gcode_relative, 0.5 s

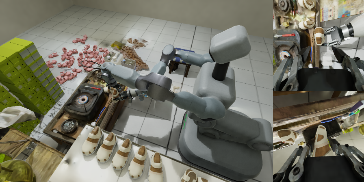R 668 128 114, 84 40 -37, -28 90 33, 47. L 647 137 235, 13 -23 -96, -99 -7 -12, 73. Camera 220 738 1093, 24 -59 -77, -93 -37 0

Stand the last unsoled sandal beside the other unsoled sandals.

T1 G91 G1 X0.3 Y-0.3 Z0.0 A0.0 B0.1 C-0.1 S3.5
T2 G91 G1 X14.5 Y-23.6 Z-39.5 A-0.1 B5.3 C0.3 S73.2
